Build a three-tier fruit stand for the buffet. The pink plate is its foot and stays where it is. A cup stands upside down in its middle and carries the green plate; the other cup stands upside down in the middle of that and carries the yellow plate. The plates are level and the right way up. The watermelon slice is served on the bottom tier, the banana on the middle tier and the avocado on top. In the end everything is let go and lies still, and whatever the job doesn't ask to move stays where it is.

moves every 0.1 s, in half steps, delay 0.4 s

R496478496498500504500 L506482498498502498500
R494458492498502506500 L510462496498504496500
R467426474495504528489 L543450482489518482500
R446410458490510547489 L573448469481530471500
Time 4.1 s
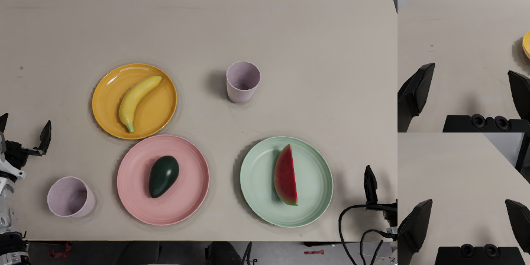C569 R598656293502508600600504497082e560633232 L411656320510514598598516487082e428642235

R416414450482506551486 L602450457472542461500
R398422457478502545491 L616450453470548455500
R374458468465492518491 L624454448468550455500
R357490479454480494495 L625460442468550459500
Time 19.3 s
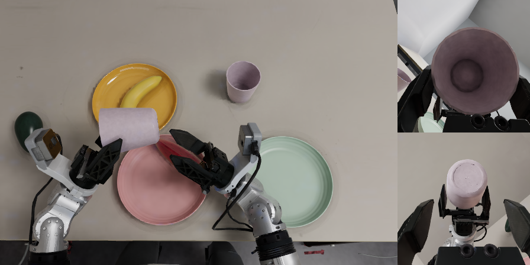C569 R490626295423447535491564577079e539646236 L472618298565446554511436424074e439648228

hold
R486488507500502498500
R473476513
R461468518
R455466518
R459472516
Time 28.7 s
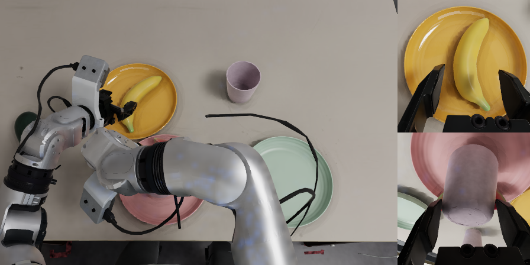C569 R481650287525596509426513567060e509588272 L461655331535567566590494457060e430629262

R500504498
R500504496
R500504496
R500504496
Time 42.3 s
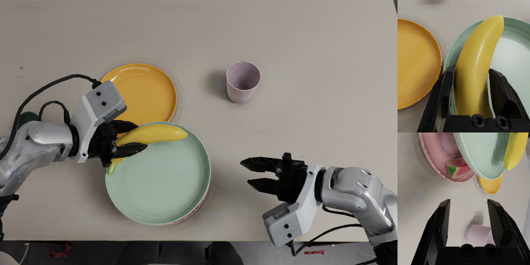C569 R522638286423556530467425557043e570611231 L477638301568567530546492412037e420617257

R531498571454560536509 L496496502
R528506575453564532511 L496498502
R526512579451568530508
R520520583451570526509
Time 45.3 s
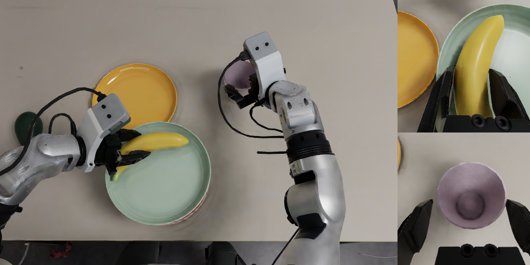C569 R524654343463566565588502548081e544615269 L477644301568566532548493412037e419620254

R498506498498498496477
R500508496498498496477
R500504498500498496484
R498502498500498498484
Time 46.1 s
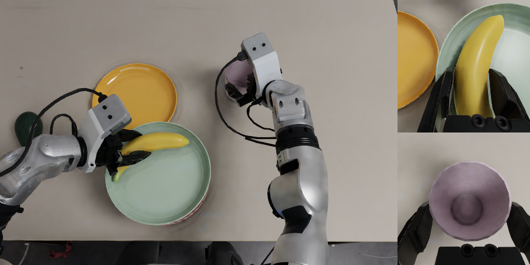C569 R525657345464567565588501548074e538614271 L477645300568566532547493412037e419620254

hold
R500474500 L500500500500500500514
R500444500 L500500500500500500509
R488432499504496508490 L484480493500500500505
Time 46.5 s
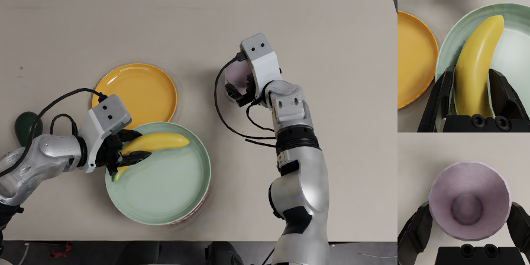C569 R525657345465567565588500548074e539614271 L477645300568566532547493412037e419620254

R472430497509494518490 L467460484
R449436490518488537490 L455440476
R435446481523484553490 L455432474500502494500
R425444475529480565490 L473432471495500476507
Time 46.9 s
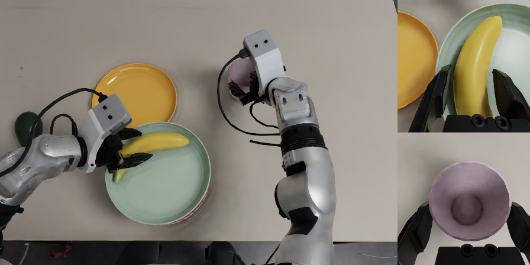C569 R527653344466569565588499547075e541614270 L477644300568566532547493412046e418619253

R421430480535480570490 L491430470494500458507
R426416469536484574490 L507426470493498440513
R432408457534486577490 L509424472495498432510
R441394441530488581490 L515424477495498426513
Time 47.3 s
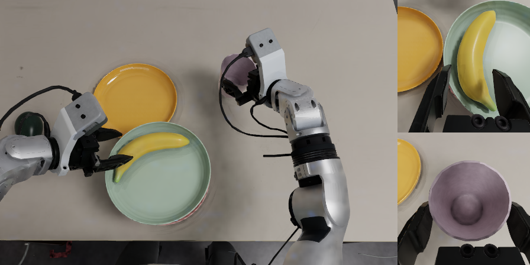C569 R520647341450556566584513553075e546617266 L469636296568566531547492412047e414614248

R447386432528488583490 L515426481495498426509
R454378422524490585490 L514436493492498424511
R462376418522492585490 L514448501490498422507
R468374411520494583490 L513460521488500420507
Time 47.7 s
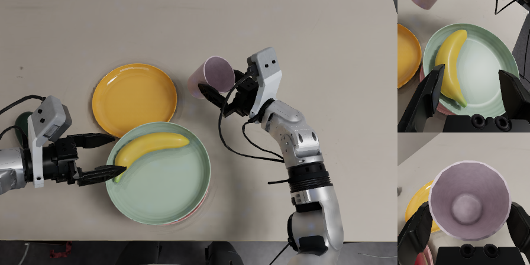C569 R507639334428519567568537563075e547629259 L470626290587541528542470414062e413617240

R474378409518494581490 L513472531486502423500
R482398421513494565490 L514480547488502424500
R489418434510496552490 L515488553489504426500
R492452460505498530490 L513496553489504440500
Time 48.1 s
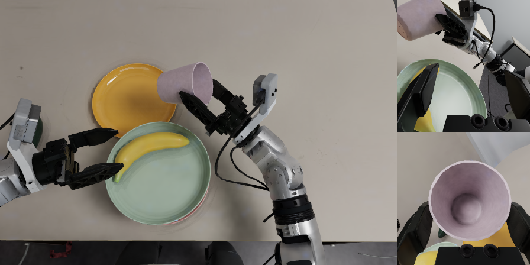C569 R497622320426475562540557571075e543639248 L473616290596498529525451416075e417629237

R497476480503498516490 L510506546490504454500
R498490492 L509506526495502474500
R500496494 L506504508498502490500
R500496494 L506500498
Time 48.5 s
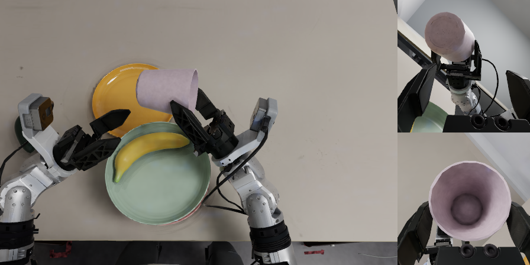C569 R494607308439446558516563576075e536646241 L475611298584456530498441420077e428640241

R500496496 L508500496
R500498496 L508500496
L508498496
L504498496
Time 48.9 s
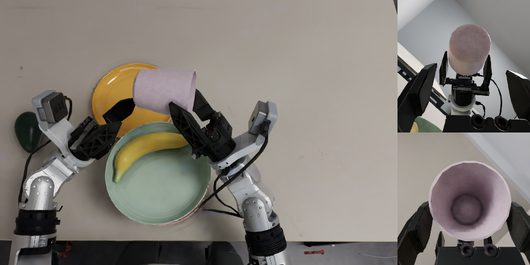C569 R493605307441443557514563577075e534646240 L475612303576444532489439421077e433643244

L502498496
L502498498
hold
hold
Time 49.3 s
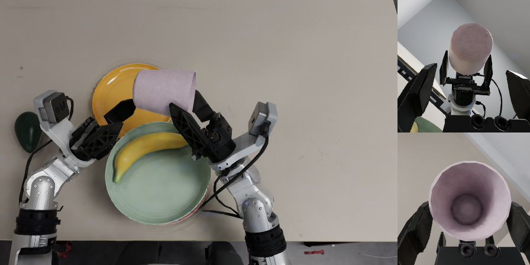C569 R494605306441443557513563577075e534646239 L476612303577444532488439422077e433643244

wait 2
L510486510500500498500
L523474519498498494500
L535466524498498494500
L543468522
L541470520
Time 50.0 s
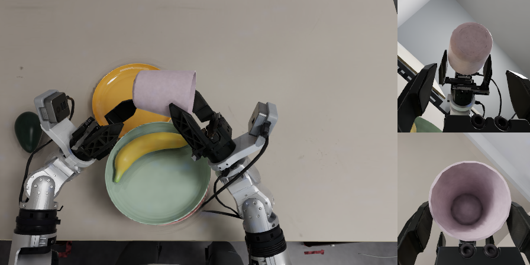C569 R494605306441442557513563577075e534646239 L476612303577444531488439421077e434643245

L537476516
L522486509
L510494504
L504498502500500500469
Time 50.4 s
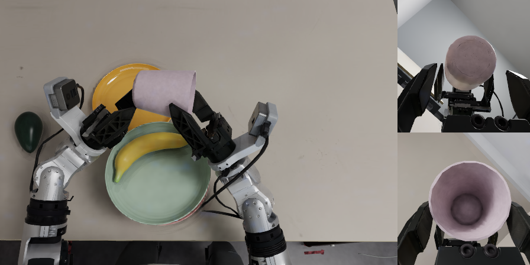C569 R494605306441442557513563577075e534646239 L482606307575442531486439422077e437643250

L502498502500500500469
L502500502500500500481
L502500500500500500486
L502500500500500500486
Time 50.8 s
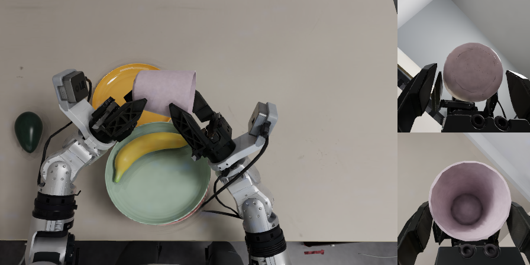C569 R494605306441442557513563577075e534646239 L486604308576443532487439422072e439642252

L502500500500500500486
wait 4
R498500500500500498514
R498500500500500498508
R498500500500500500506
hold
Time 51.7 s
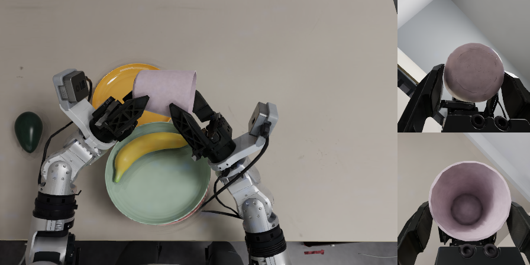C569 R494604306442442557513563577075e534646239 L486604308575443532487439422061e439642252

hold
hold
R519518483
R536536466
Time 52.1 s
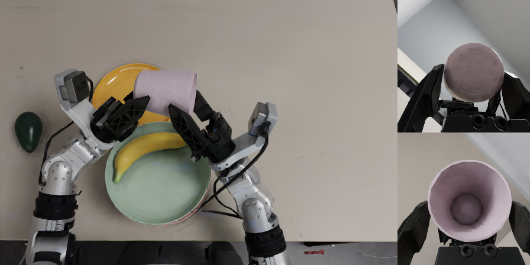C569 R493605306441442557513563577081e534646239 L486604308576443532487439422061e439642252

R548544456502500498500 L491504488509504514490
R552538456 L485512479515510527490
R573520477515508481500 L480518465522516543490
R594506498524516465500 L478524461526520551490
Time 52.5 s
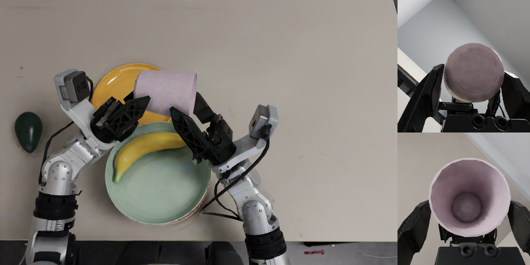C569 R495607305442442557513563576081e535647237 L486604308576443532487439422061e439642252

R613494517534524448500 L474528457529522557490
R621490528537528442500 L474530457529522557490
R629500522541532438500 L474532457527522559490
R637512512541536436500 L474532457529522561490
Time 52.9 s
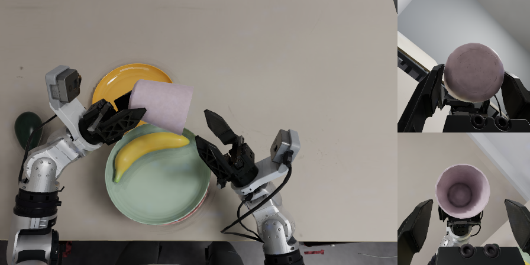C569 R505613298438445556519558579081e542645229 L484606304587456521492445417061e432637253

R620520500535532444500 L480532459531520565490
R602520493530528455500 L484534463531518565490
R562512495517516475500 L497536468531516567490
R536502498509510488500 L503540474531514569490
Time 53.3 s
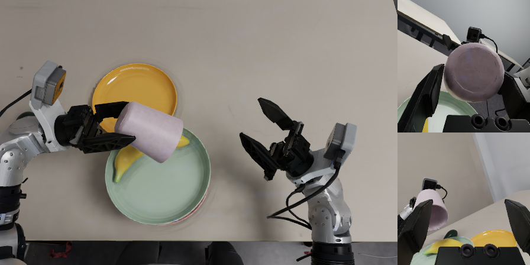C569 R525613301428456554546528584081e554638231 L480611296599489502497460408061e422627254

R518496501504506496500 L517542483529510571490
R514492501502506498500 L528544491527504569490
R512492501 L530540503523498557490
R512494501 L528538507516494547490
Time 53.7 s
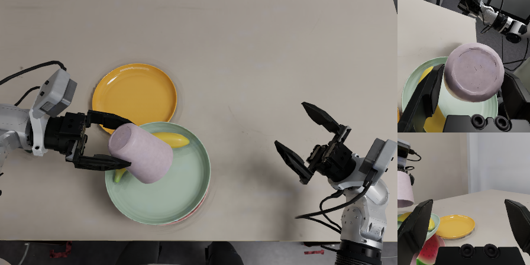C569 R538617300425465556559504581081e558635231 L478616289595530491498480402061e418616255

R508496500 L515526511507492528490
R506498500 L500514510501492512490
R504500500 L493506512498492502490
L497500512
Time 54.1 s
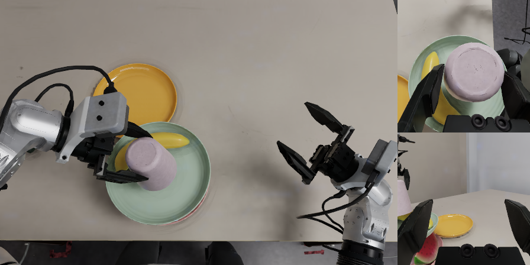C569 R539617300425466557560502580081e558635231 L484621286576565495495497400061e420608261

L497498512
L496496510
L498496508
L498496506
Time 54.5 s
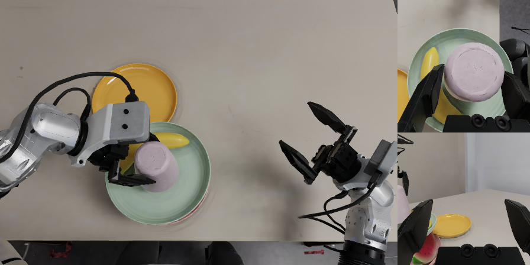C569 R540616300426466558561502579081e559635231 L486624286569572496496499400061e423606264

L498498504
hold
hold
hold
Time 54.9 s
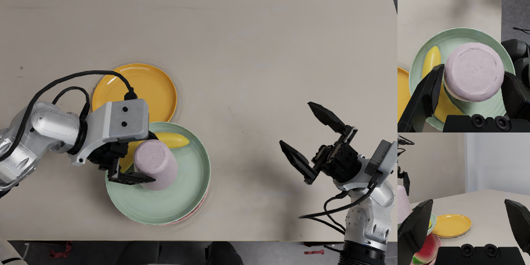C569 R540616300426466558561502579081e559635231 L485624287570572497498498400061e423606264

hold
L500514500
L502528500
L502538500
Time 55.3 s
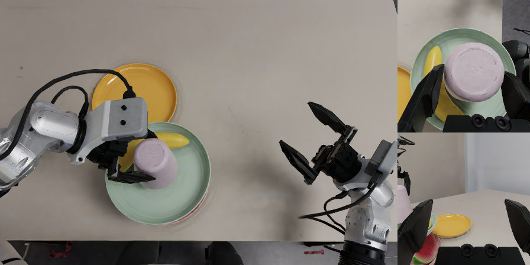C569 R540616300426466558561502579081e559635231 L485624287570571498498498400061e423607264

L504538498
L504540496
L504538498
L504524498
L504510498
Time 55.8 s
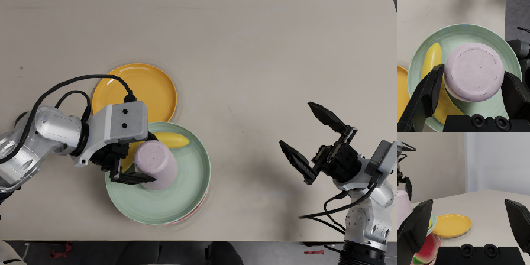C569 R540616300426466558561502579081e559634231 L485629288570571498500498400061e422609263

L502504496
L502504496
L502502496
hold
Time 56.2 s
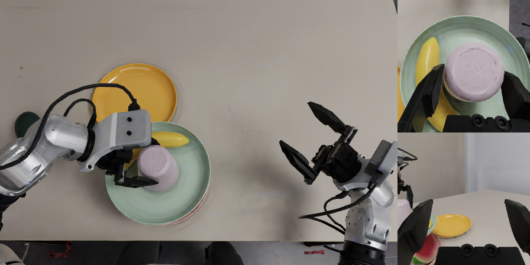C569 R540616300426466558561502579081e559634231 L485634288570571499500498400061e421612262

hold
hold
hold
L500500500500500498514
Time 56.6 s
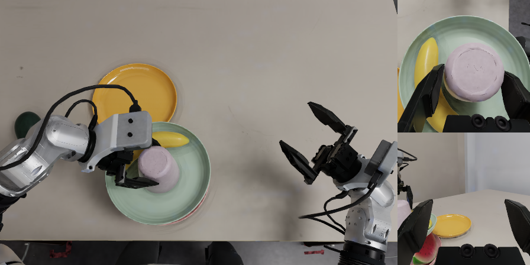C569 R540616300426466558561502579081e559634231 L485634287570571498499499400061e421612261

L500500500500500500512
L500500500502500500508
hold
hold
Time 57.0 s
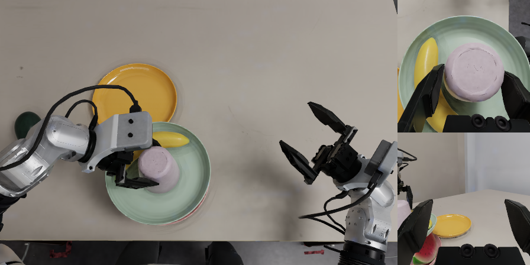C569 R540616300426466558561502579081e559634231 L485634287570571498499499400062e421612262

hold
L482478501
L466456502
L456440500
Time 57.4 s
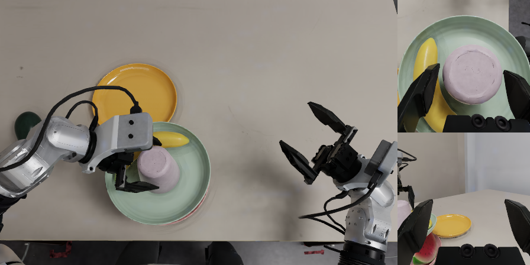C569 R540616300426466558561502579081e559634231 L485634287570571498499499400071e421612261

L456438500
L449456522514504501493
L442472547532504506493
L432494577553506514485
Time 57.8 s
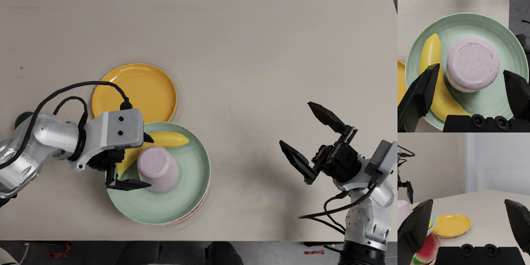C569 R540616300426466558561502579081e559634231 L481630287569572500499500400071e419609260

L426504592563506519488
L423512602571506521483
L423514604575506523488
L420534598575512527482
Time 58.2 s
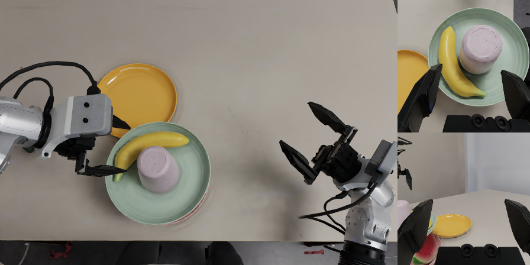C569 R540616300426466558561502579081e559634231 L472623292568573507498511401063e416605256

L420550590574520531487
L423582562562530533487
L428608537550536538492
L442628501530540539493
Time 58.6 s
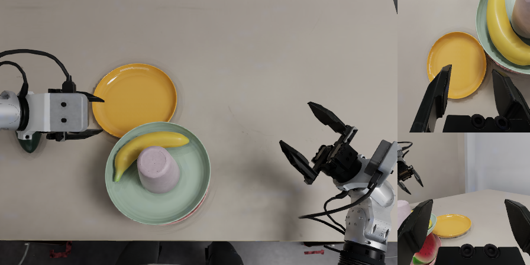C569 R540616300426466558561502579081e559634231 L459627309560572534491548413042e415607253

L453634478516542539500
L469614469505536532500
L476592467499528524500
L487556477497516514500
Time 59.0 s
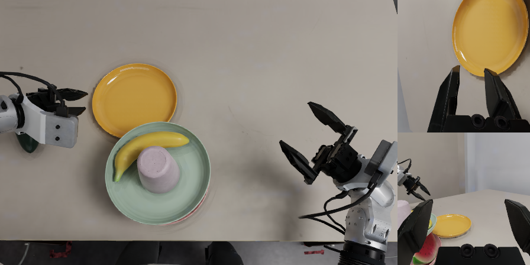C569 R540616300426466558561502579081e559634231 L446641321554567551468572439025e417615254

L493526486496508508500
L500506496
hold
hold
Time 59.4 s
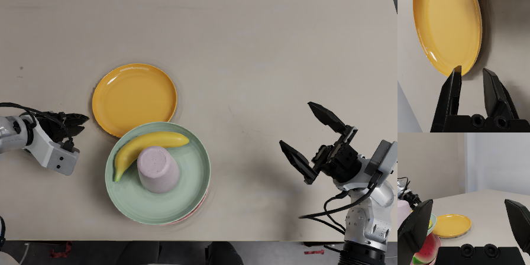C569 R540616300426466558561502579081e559634231 L441659317552573544445568451023e420618258

hold
hold
hold
hold
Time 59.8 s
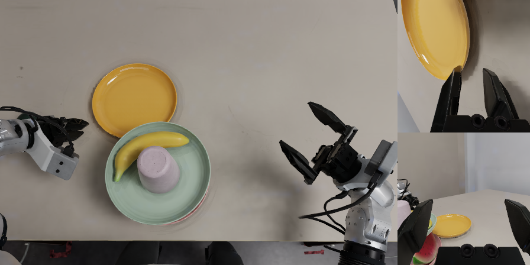C569 R540616300426466558561502579081e559634231 L440662316551575542443566451023e421618258

L512508509
L523518517502500498500
L523530523
L519536521
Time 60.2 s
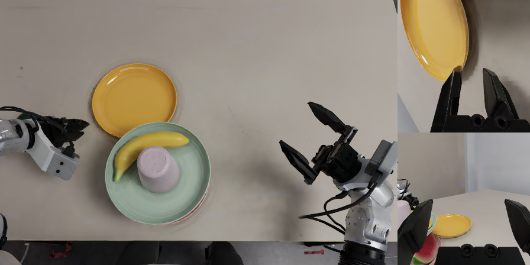C569 R540616300426466558561502579081e559634231 L441662316551575542442566451023e421618258

L517536521498496502494
L515534519498498504494
L507524512
L496516502
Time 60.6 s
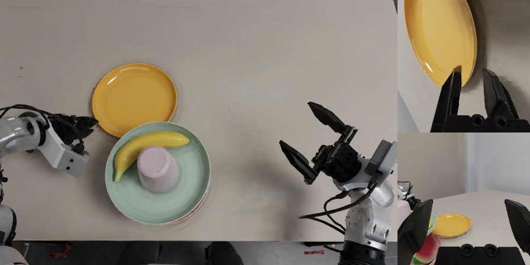C569 R540616300426466558561502579081e559634231 L445664319553574542443568453023e424619261

L494508496498498502483
L498506498500500502483
L500504498500500502494
L498502500500500500495
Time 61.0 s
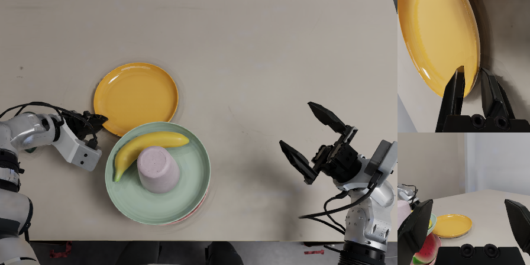C569 R540616300426466558561502579081e559634231 L449668322552574543443567453017e428620265

L498502500498500500495
hold
Le498504496
Le496506494
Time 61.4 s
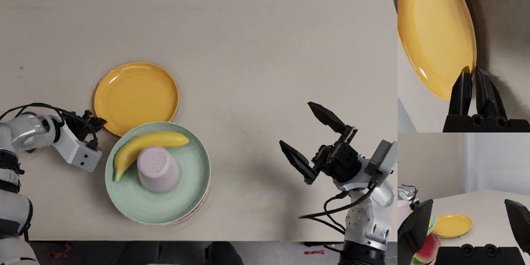C569 R540616300426466558561502579081e559634231 L448669322551574543443567453006e428620265

Le496504494
Le494504492
Le494504492
Le494504492
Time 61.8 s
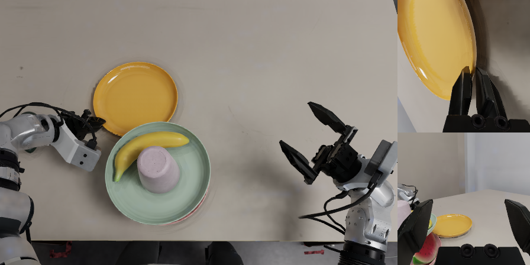C569 R540616300426466558561502579081e559634231 L448669322551574543443567452006e428620266

L502476500e487504487
L502452500502500500495e479500481
L500426500506496492495
L500408508513490483495
